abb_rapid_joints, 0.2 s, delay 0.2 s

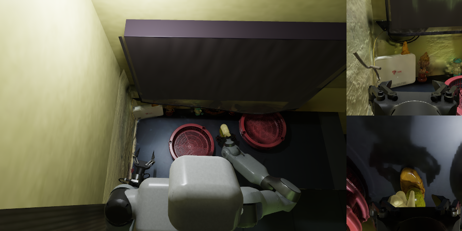R joints -53 40 -22 89 -116 22 -37, 459 -315 38, 57 -11 -81, -10 97 -20, 89. L joints 112 -78 -31 -109 -4 -17 3, 298 208 204, 95 -16 -26, -16 -99 -1, 89. Camera 18 21 1540, 36 2 -93, 3 -100 -1
T_ROB_R: MoveAbsJ [-53.1,39.6,-22.4,89.3,-115.5,22.1,-37.2], vmax, fine, tool0;
T_ROB_R: g_MoveTo 88.6;
T_ROB_L: MoveAbsJ [111.6,-78.2,-30.9,-108.7,-4.4,-17.1,3.0], vmax, fine, tool0;
T_ROB_L: g_MoveTo 89.3;

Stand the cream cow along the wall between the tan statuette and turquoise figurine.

T_ROB_R: g_MoveTo 36.4;
T_ROB_L: g_MoveTo 89.4;
